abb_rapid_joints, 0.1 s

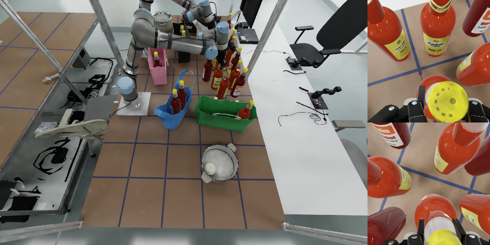R joints 96 -63 76 -115 -88 -13, 708 -152 232, 18 6 -98, 33 -94 0, 38. L joints -89 -108 -98 -36 81 16, 703 218 230, 46 -14 -88, -29 -96 0, 40. Camera 425 -1127 1007, 0 50 -86, 100 2 1
T_ROB_R: MoveAbsJ [96.3,-63.0,75.9,-115.2,-88.0,-13.3], vmax, fine, tool0;
T_ROB_R: g_MoveTo 37.7;
T_ROB_L: MoveAbsJ [-88.6,-108.1,-97.6,-36.3,81.1,16.3], vmax, fine, tool0;
T_ROB_L: g_MoveTo 39.9;

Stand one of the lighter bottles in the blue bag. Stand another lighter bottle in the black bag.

T_ROB_R: g_MoveTo 0.2;
T_ROB_L: MoveAbsJ [-88.5,-108.2,-97.9,-36.0,81.1,16.3], vmax, fine, tool0;
T_ROB_L: g_MoveTo 0.2;
